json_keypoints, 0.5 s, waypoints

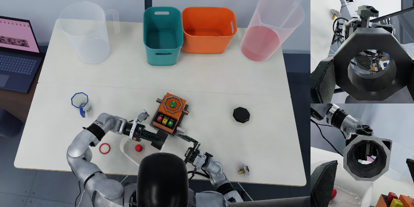R 196 -49 149, 32 89 33, 82 -43 38, 77. L 219 6 149, -27 -96 -2, -30 6 95, 64. Camera -16 21 990, 41 1 -91, 5 -100 1
{"right": {"points": [158.4, -155.8, 109.5, 156.5, -28.1, 130.4, 236.0, -69.5, 166.7]}, "left": {"points": [251.5, 122.0, 151.2, 206.4, 9.1, 188.5, 231.8, 3.9, 108.5]}}

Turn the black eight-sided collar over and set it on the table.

{"right": {"points": [158.2, -155.5, 108.9, 155.9, -27.6, 130.4, 236.6, -70.0, 166.7]}, "left": {"points": [251.2, 112.8, 156.4, 204.3, 2.9, 192.1, 226.7, -6.3, 129.0]}}
